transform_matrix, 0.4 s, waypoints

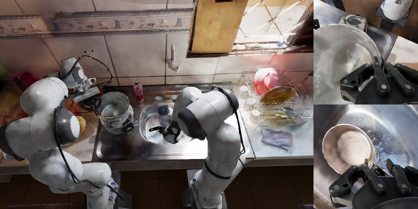R 360 -113 -11, 10 -12 -99, -65 75 -16, 49. L 385 323 225, -45 -26 -86, -45 89 -3, 8. Camera -148 -33 1152, 53 -1 -85, -4 -100 -2
right matrix: -0.756 -0.647 0.104 0.360 -0.655 0.746 -0.122 -0.113 0.001 -0.161 -0.987 -0.011; gripper: 0.049
left matrix: -0.775 -0.446 -0.447 0.385 -0.367 0.894 -0.257 0.323 0.515 -0.035 -0.857 0.225; gripper: 0.008

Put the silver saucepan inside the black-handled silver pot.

right matrix: -0.754 -0.649 0.104 0.365 -0.657 0.744 -0.121 -0.119 0.001 -0.159 -0.987 -0.061; gripper: 0.050
left matrix: -0.773 -0.456 -0.441 0.385 -0.362 0.888 -0.284 0.318 0.522 -0.060 -0.851 0.175; gripper: 0.000
